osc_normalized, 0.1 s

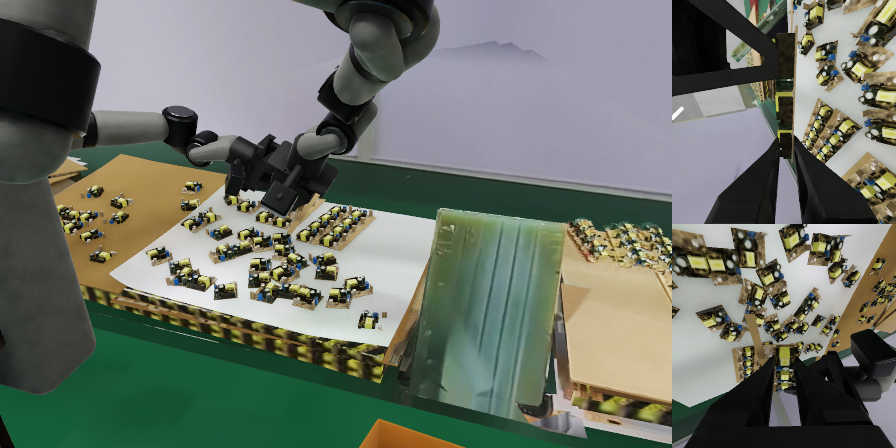R 384 -181 131, 24 42 -87, -3 90 43, 23. L 465 -163 125, 4 -90 -42, -2 42 -91, 16. Camera -343 -499 522, 83 27 -48, 31 -95 0

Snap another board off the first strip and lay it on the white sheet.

[-0.017, -0.004, 0.010, -0.003, -0.008, -0.006, 1.00, 0.000, -0.002, 0.001, 0.000, 0.000, 0.000, 1.00]
